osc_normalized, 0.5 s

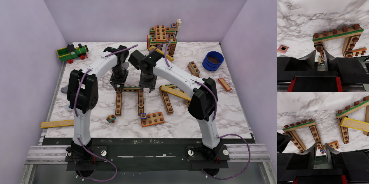R 313 -2 120, 25 -6 -97, -22 -98 0, 32. L 347 153 65, -2 -4 -100, -22 -97 4, 31. Camera -107 49 848, 48 -1 -88, -1 -100 0

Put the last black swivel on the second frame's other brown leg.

[0.000, 0.000, 0.000, 0.000, 0.000, 0.000, 0.25, -0.005, -0.005, 0.003, 0.000, 0.000, 0.000, 0.26]
